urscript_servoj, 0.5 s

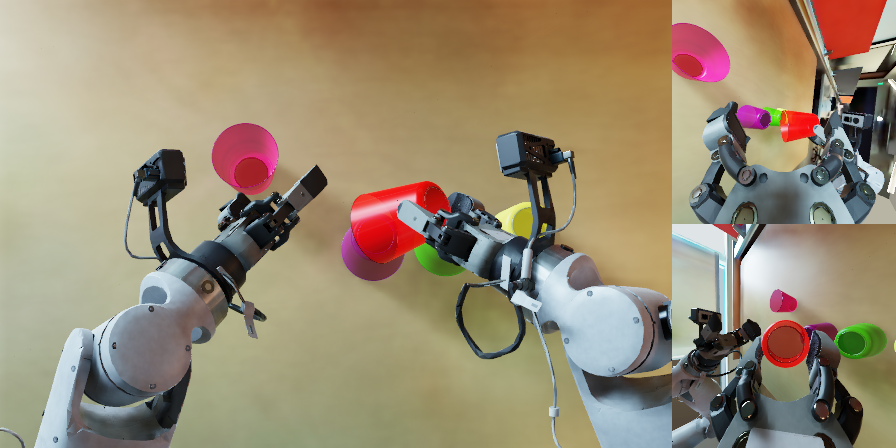R joints -82 -63 79 -115 -17 23 50, 441 -107 196, 59 63 -51, 7 -66 -74, 62. L joints 82 -83 -71 -112 25 32 -37, 464 30 208, 69 -57 -46, 11 -54 83, 107. Camera 226 -5 1174, 21 -1 -98, -5 -100 0
servoj([-1.4324, -1.0968, 1.3814, -2.0108, -0.3051, 0.3928, 0.8744]) # right
rq_move(124) # right
servoj([1.4246, -1.4467, -1.2359, -1.9468, 0.4348, 0.5568, -0.6532]) # left
rq_move(29) # left

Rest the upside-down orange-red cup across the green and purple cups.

servoj([-1.1559, -0.9229, 1.0193, -2.1143, -0.7437, 0.5555, 1.0624]) # right
rq_move(202) # right
servoj([1.1390, -1.3007, -0.9725, -1.8378, 0.8200, 0.7620, -0.8189]) # left
rq_move(27) # left
